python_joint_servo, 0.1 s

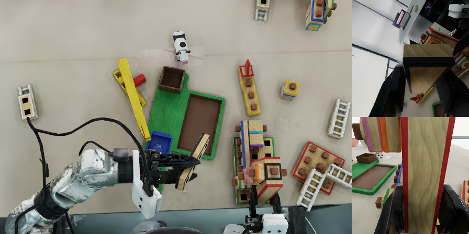R joints 21 -61 51 -22 12 -46 -58, 186 -185 82, 100 -1 1, -1 -100 -1, 31. L joints -44 55 -20 -34 -22 -4 -48, 196 -26 244, 0 -99 -17, -52 14 -85, 31. Camera 78 5 928, 31 -1 -95, -2 -100 0
right.servo_j([0.371, -1.073, 0.882, -0.381, 0.202, -0.805, -1.017])
right.gripper.move(0.031)
left.servo_j([-0.774, 0.960, -0.354, -0.597, -0.391, -0.061, -0.840])
left.gripper.move(0.031)

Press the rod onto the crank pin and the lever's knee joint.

right.gripper.move(0.000)
left.servo_j([-0.787, 0.954, -0.443, -0.672, -0.437, 0.167, -0.785])
left.gripper.move(0.000)
